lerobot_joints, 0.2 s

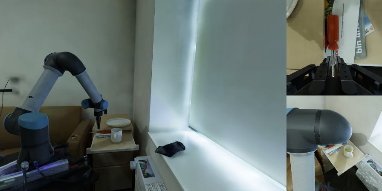R joints -170 -57 110 -147 -87 50, 550 248 62, 6 6 -100, -63 -77 -8, 14. Camera -222 -850 523, 79 60 -13, 61 -79 2
{"j1.pos": -169.7, "j2.pos": -56.8, "j3.pos": 109.6, "j4.pos": -146.7, "j5.pos": -87.0, "j6.pos": 49.9, "grip.pos": 17}

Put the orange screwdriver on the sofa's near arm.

{"j1.pos": -169.6, "j2.pos": -53.1, "j3.pos": 109.5, "j4.pos": -150.3, "j5.pos": -87.0, "j6.pos": 50.1, "grip.pos": 16}
